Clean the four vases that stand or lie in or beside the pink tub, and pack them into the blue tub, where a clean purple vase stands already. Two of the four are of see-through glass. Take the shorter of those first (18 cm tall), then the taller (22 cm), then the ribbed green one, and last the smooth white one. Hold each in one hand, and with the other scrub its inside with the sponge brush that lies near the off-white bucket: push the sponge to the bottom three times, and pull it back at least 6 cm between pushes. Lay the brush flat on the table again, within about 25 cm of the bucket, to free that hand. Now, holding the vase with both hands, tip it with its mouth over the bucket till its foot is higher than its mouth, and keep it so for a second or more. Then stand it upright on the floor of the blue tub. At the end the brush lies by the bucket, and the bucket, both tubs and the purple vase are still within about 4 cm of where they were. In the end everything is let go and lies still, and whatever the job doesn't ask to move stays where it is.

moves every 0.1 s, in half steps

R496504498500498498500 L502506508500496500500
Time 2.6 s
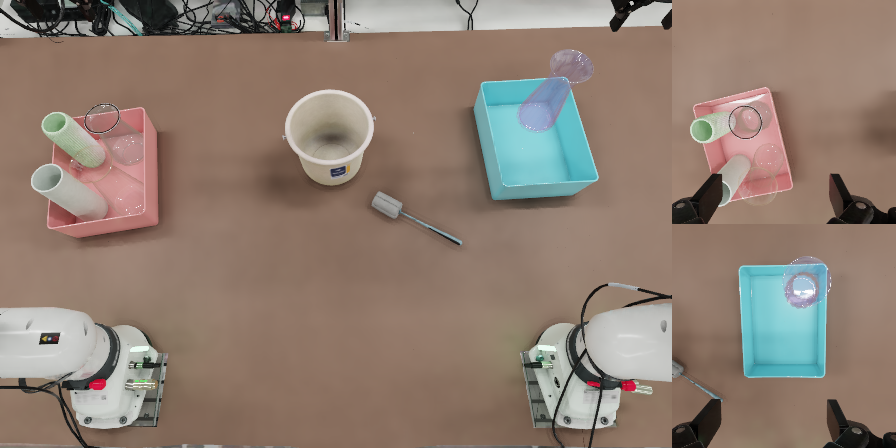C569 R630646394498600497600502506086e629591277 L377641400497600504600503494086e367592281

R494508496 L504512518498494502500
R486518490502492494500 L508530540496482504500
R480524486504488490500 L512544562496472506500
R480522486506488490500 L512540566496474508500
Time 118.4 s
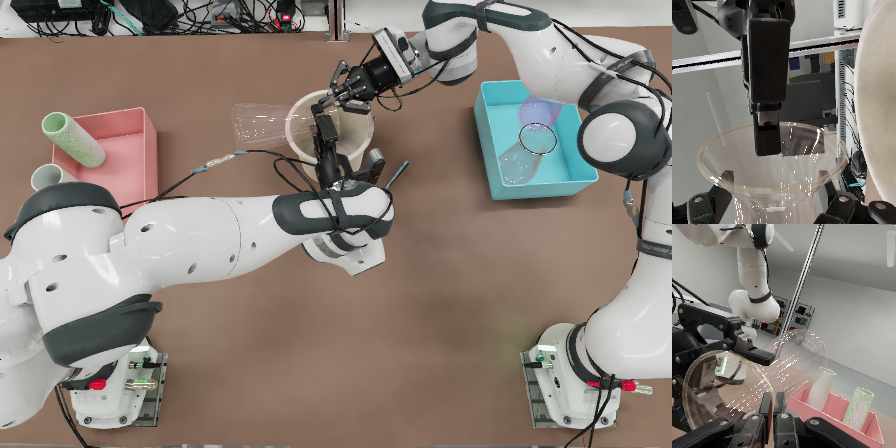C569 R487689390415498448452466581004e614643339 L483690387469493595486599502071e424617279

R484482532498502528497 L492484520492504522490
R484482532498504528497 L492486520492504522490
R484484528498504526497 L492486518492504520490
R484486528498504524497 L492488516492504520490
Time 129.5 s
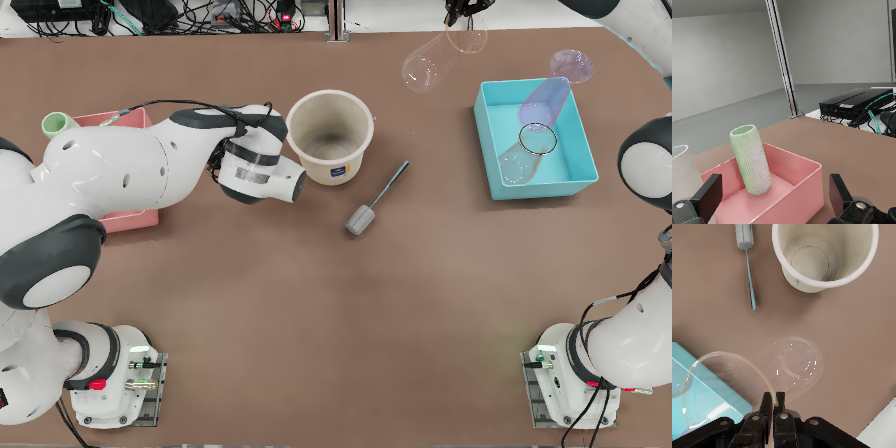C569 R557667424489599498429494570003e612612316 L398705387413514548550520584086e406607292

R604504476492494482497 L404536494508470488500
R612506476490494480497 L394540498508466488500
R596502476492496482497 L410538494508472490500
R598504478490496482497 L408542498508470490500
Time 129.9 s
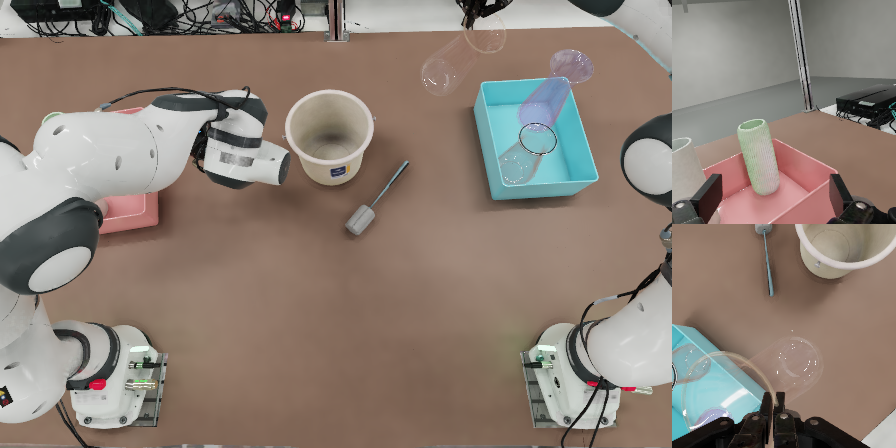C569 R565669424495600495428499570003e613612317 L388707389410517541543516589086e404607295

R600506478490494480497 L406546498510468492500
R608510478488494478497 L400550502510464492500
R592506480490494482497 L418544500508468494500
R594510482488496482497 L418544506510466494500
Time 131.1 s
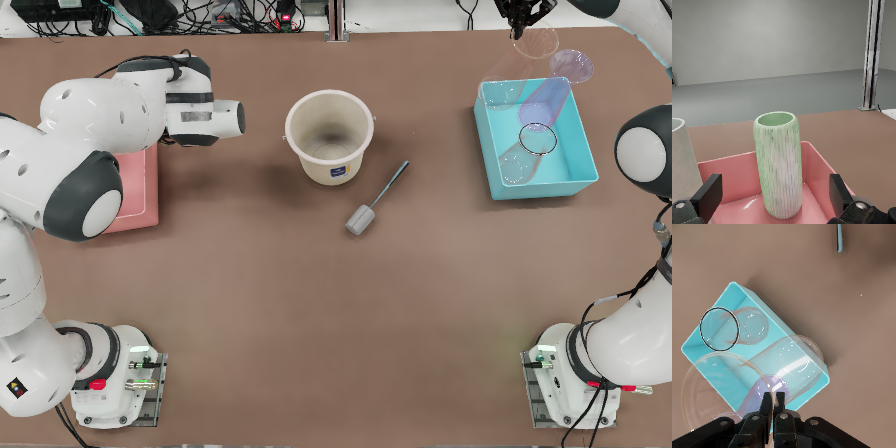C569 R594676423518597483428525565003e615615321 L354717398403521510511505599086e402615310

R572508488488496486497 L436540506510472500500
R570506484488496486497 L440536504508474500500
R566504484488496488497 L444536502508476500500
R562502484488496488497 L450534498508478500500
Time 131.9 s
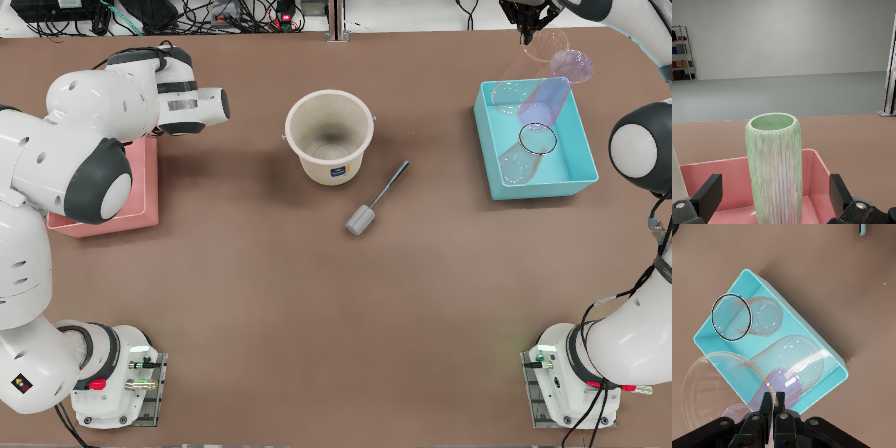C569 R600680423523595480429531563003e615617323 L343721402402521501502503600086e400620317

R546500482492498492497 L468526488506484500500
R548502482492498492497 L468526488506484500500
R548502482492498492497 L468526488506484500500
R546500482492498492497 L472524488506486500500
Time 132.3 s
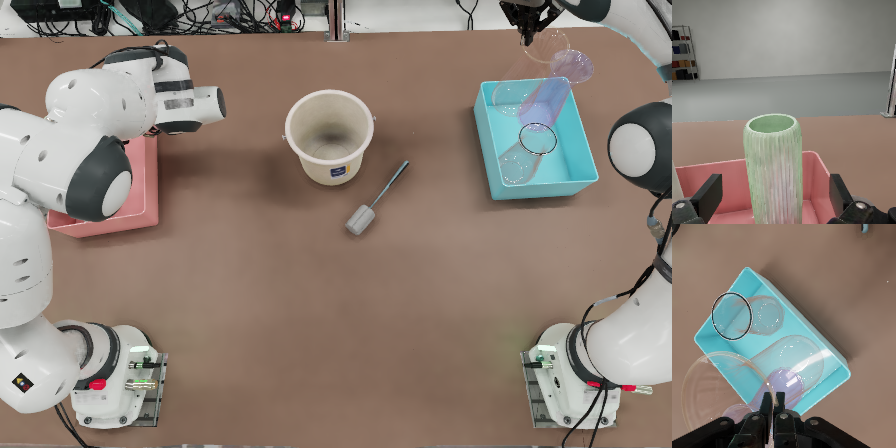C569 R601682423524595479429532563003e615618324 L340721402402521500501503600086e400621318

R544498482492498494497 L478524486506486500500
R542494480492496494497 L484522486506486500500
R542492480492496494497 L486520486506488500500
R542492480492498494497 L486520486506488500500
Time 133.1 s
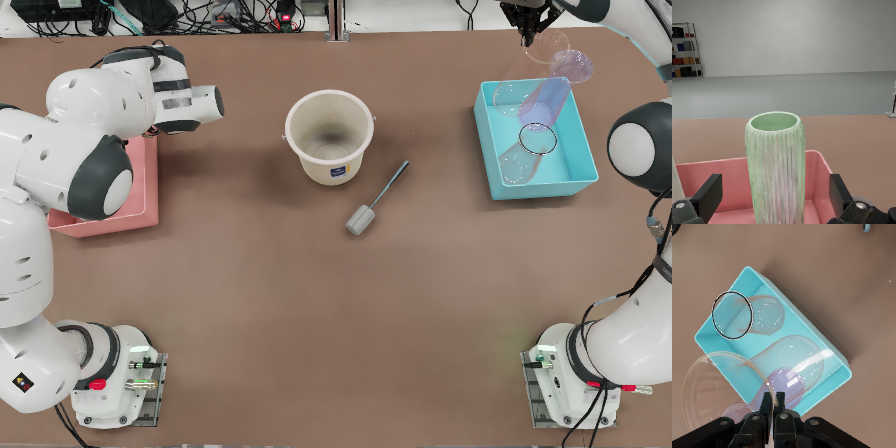C569 R601682423524595479429532563003e615618324 L339722401402522498499502600086e400622318

R540492480494498494497 L490514490504490502500
R536492480494498494497 L490514492504492502500
R526492480494498496497 L492512492504492502500
R512492484 L492510490504492502500
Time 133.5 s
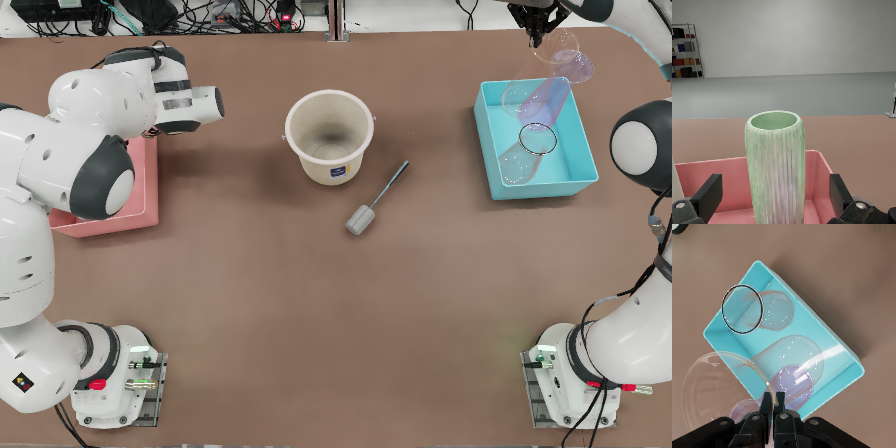C569 R606682423526594477429535562003e616618324 L339723401402521498499502600086e400622319

R504490486 L490510490504492500500
R502490488 L490510490504492500500
R502490488 L492510490504492500500
R502490488 L492510490504492500500
R502490488 L492510490504492500500
R502490488 L492510490504492500500
R502490488 L492510490504492500500
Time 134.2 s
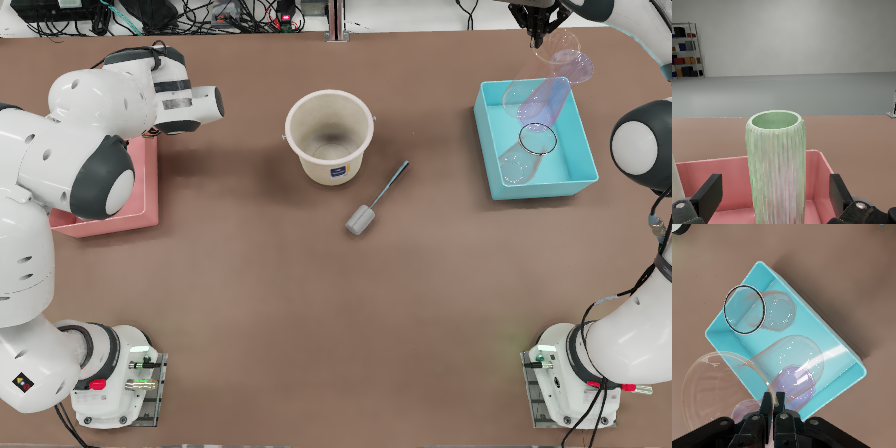C569 R606682422526594476429535561003e616618324 L339723401402522498498501600086e400622319

R500492490 L492510492502492502500
R500494492 L492508496502494502500
R498498494 L496504498
hold
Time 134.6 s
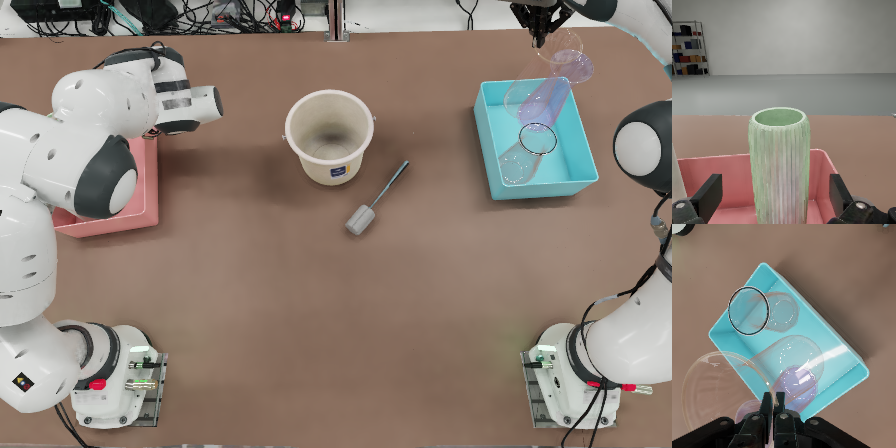C569 R607681421527593476429536561003e617617323 L338724400402522496496500600086e400623319

hold
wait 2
L500498496
L498498498
hold
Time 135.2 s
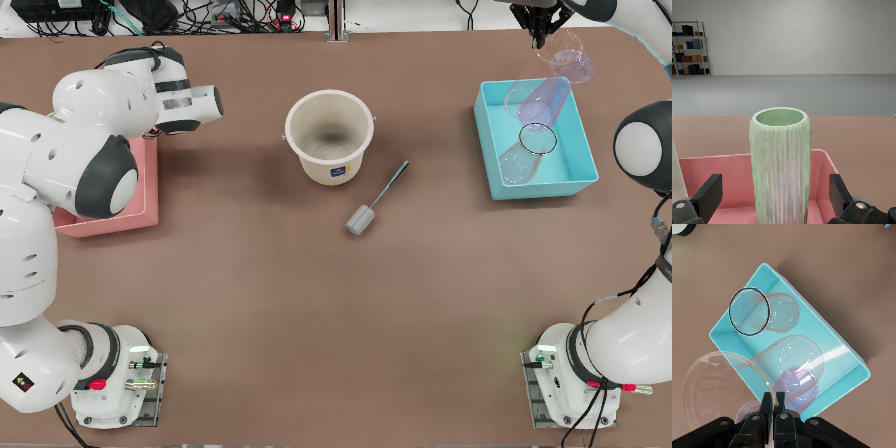C569 R607681421527593476429536561003e617617323 L338724400402522495495500600086e400624320

hold
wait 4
R500514502498502502497
R500526502496502504497
R500554502494502504497
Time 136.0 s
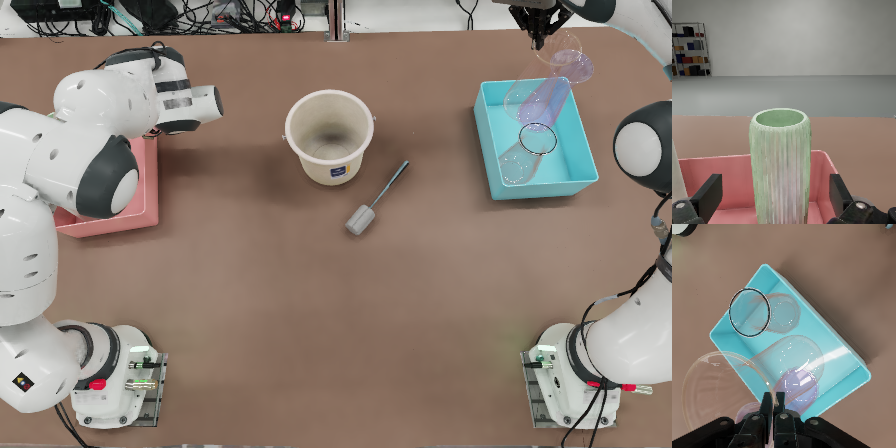C569 R606682420527593475429537560003e617617323 L338724400402521495495500600086e400624320

R500580504494502506497
R500602508496502506497
R500614510496504506497
R498604508498504506497
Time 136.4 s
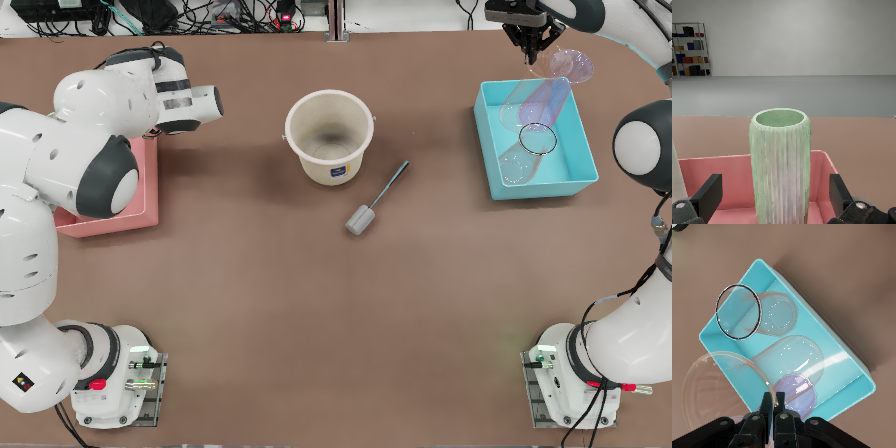C569 R607694420527592473428538558003e617618324 L338724400402521495495500600086e400624320

R496592506498506506497
R494576506500506506497
R494562506500508506497
R494552506500508506497
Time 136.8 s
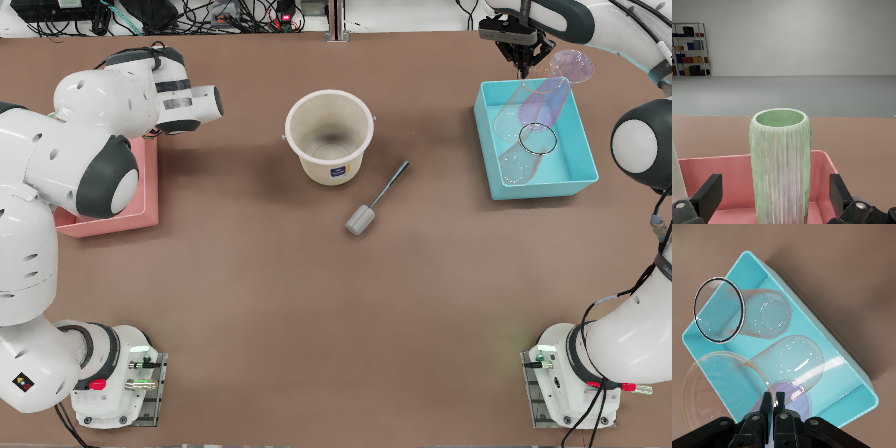C569 R607705420527592473428538557003e617619325 L338724400402521495495500600086e400624320

R494544508500508504497
R494534508500508504497
R494532510502508504497
R494530510502508504497
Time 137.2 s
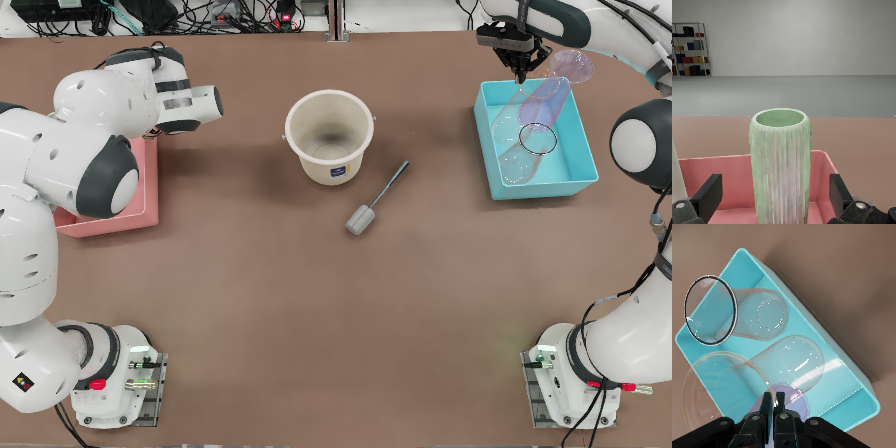C569 R607709420527592473427538557003e617619325 L338724400402521495495500600086e400624320

R494532510502508504497
R496532508500508504497
R496532510500508504497
R496528510500508504497
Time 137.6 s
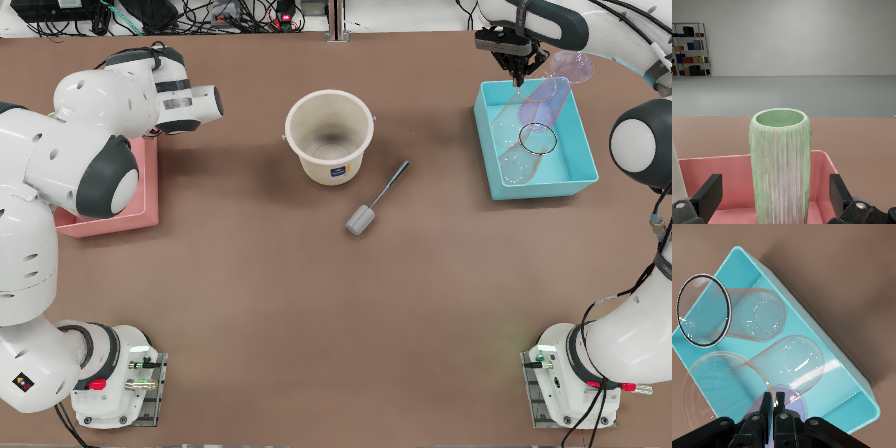C569 R607711419527592473427538557003e617619325 L338724400402521495495500600086e400624320

R496522512500508504497
R498518512502508504497
R498514512502508504497
R498514510502508504497
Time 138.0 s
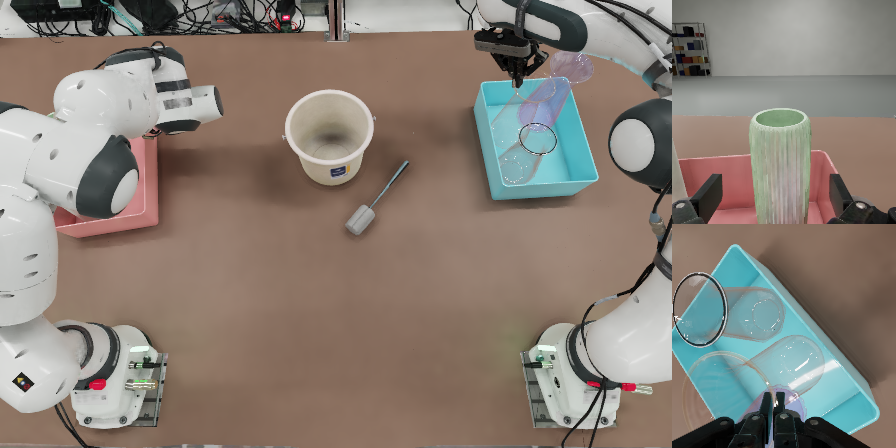C569 R607712420527593473427538557003e617619326 L338724400402521495495500600086e400624320

R498512508500508504497
R496512508500508504497
R496512508500508504497
R496512508500508504497
R496512508500508504497
R496512508500508504497
R496512508500508504497
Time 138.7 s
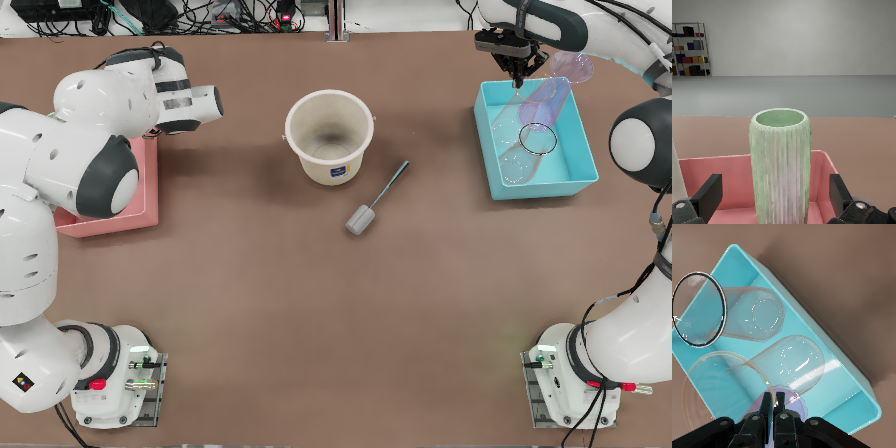C569 R607713420527593473428538558003e617620326 L338724400402521495495500600086e400624320

R494510508500506504497
R492506508500504504497
R490506508
R490506508
R490506508
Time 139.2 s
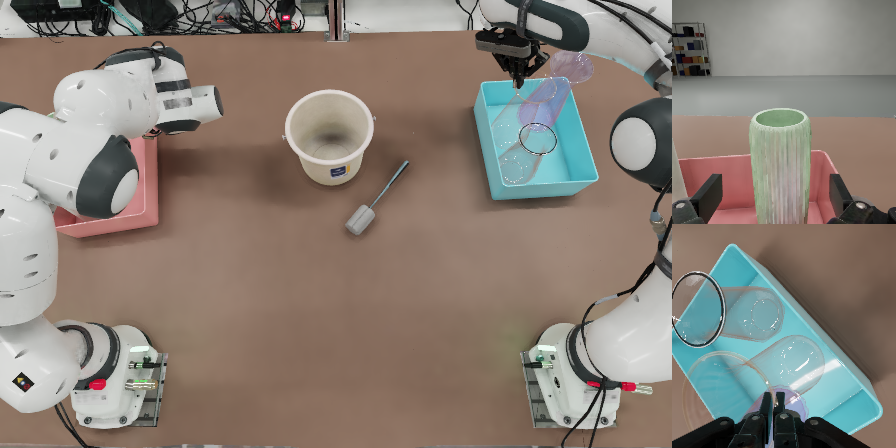C569 R608713420526593473429538559003e618620326 L338724400402521495495500600086e400624320

R490506508500504504523
R490504508500504504523
R490504508500502504523
R490504504498502504512
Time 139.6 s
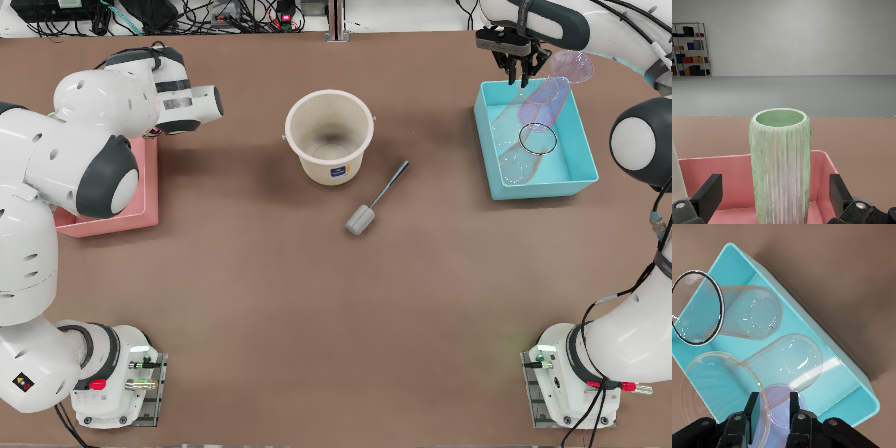C569 R608712421526593474429537560026e618620326 L338724400402521495495500600086e400624320

R486496506 L498500498
R484486506 L494500500
R474460510496502504500 L488502500
R464440512496502506500 L482504500
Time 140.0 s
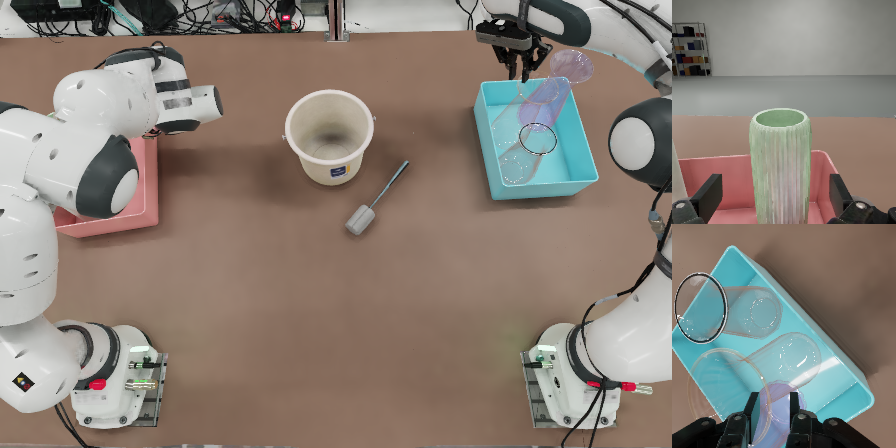C569 R607709422526593474429537560026e618620326 L338724400402521495494500600086e400624320

R462442512496502508500 L482504500
R440464496494502516500 L478506500
R422490478490502526500 L476506502
R410508464488502530500 L474508502
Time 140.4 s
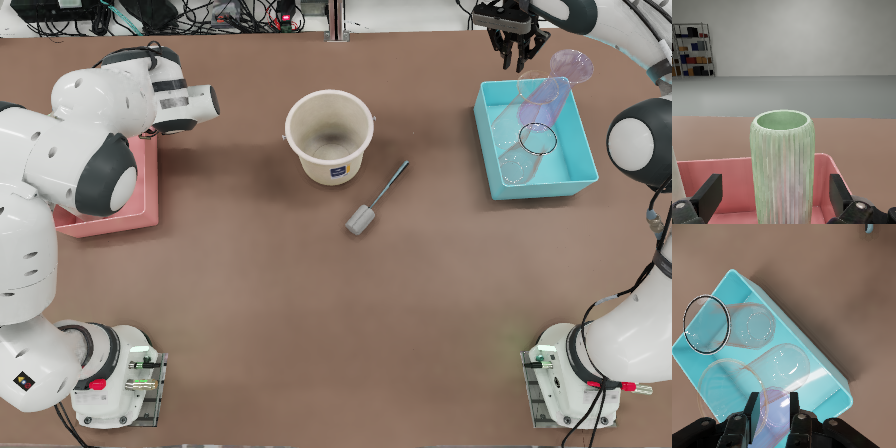C569 R598700421518594472427532561026e617621327 L335724400402521493493500600086e399624321

R410524456486502532500 L472508504
R414532450486502532500 L468508504
R416542444486504530500 L466508506500506500500
R438538456488502524500 L470506506500506500500
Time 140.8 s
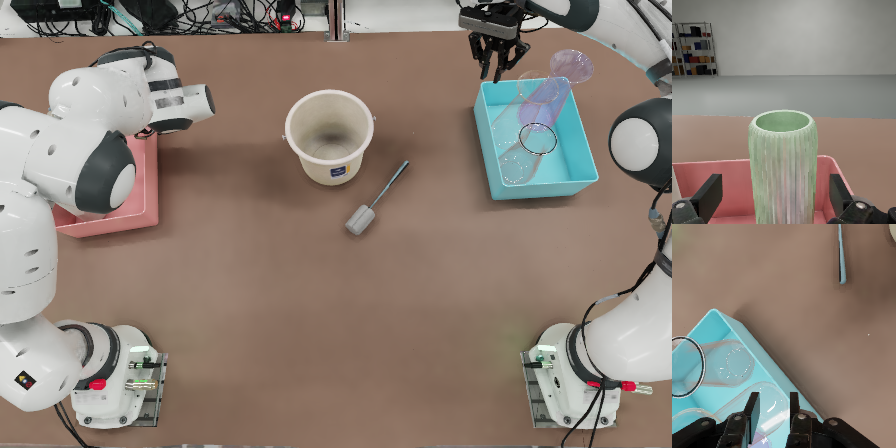C569 R587703417505594467424525560026e617621327 L332725399403521492491500600086e399624321

R440542454490504522500 L466506504500508500500
R436544452490504524500 L464506504500508500500
R428550448488504526500 L460506504500510500500
R444542454490504522500 L464504504500510502500
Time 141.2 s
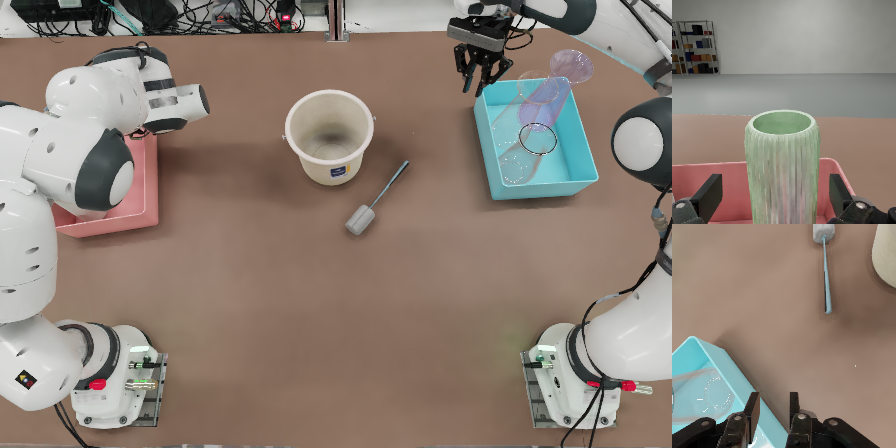C569 R576709411493592461423520560026e618620327 L328727399403522491491500600086e397625322

R444544454490502522522 L462504504500510502500
R440550454490504524522 L462504504500510502500
R434556450488502526522 L460506506502510502500
R448550458490502522510 L464504506502510502500
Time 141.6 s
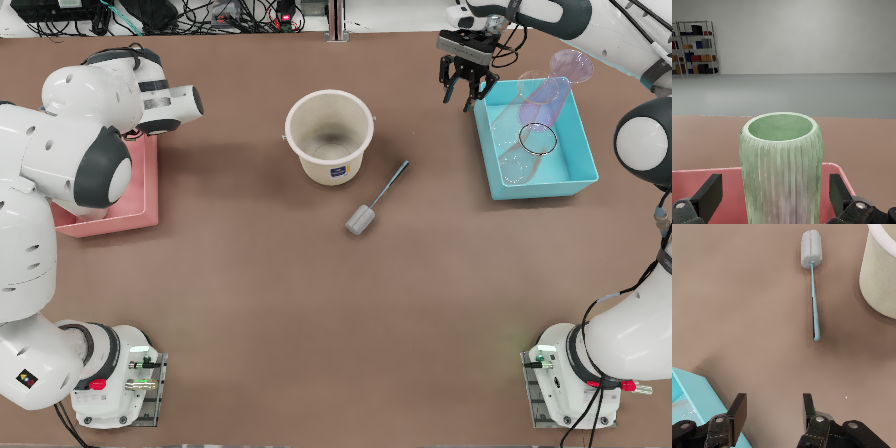C569 R568715406485589458423516561048e618620326 L325727399403522491491501600086e396625323

R448556458488500524500 L466504506502510502500
R442560460488502526500 L468504506500510502500
R436568458486502530500 L468504504500510502500
R448560466488502526500 L472502504500510502500e504498496
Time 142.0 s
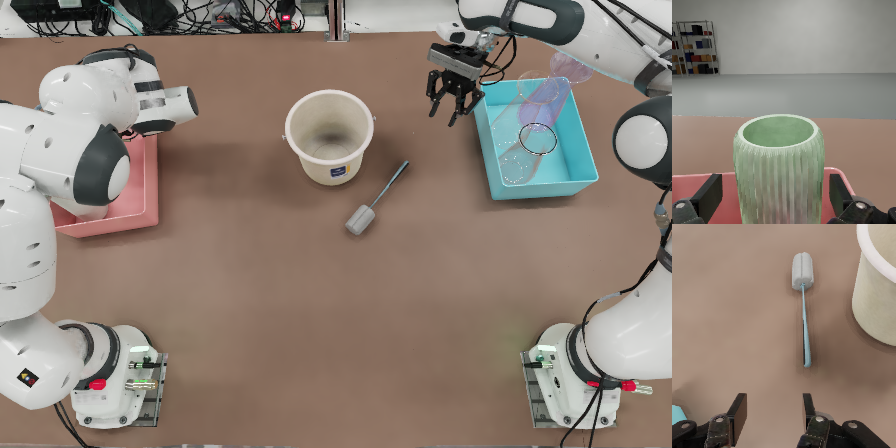C569 R560721400476585453422512561048e619622328 L321728399403522490490501600086e395625324

R450564466488502526500 L472502504502510502500e506498494
R446566466486502528500 L474502504502510502500
R440572462484504532500 L476500504500510502500
R452558470488502526500 L482498502500510504500
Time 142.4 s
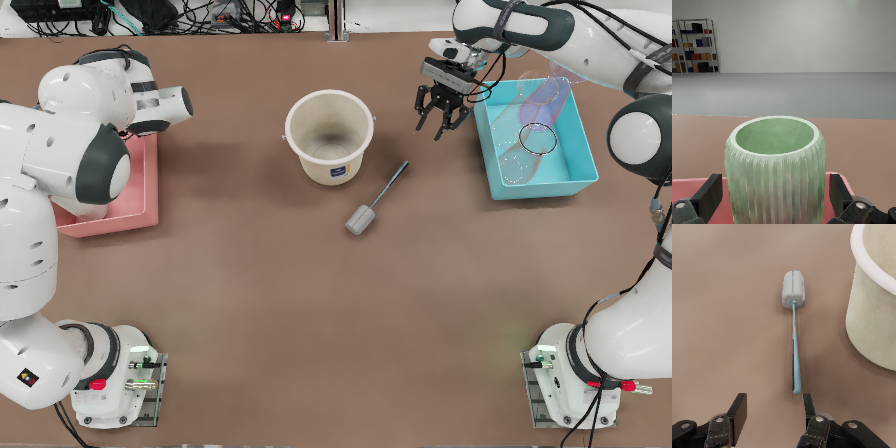C569 R552731395464577447422506562048e619626331 L318729399403522490490500600086e395626324

R456566470488502524500 L486498502500510504500
R456570470490502522500 L486498504500510504500
R450578466490504524500 L486498504500512502500
R458568470492502520500 L486498504500512502500
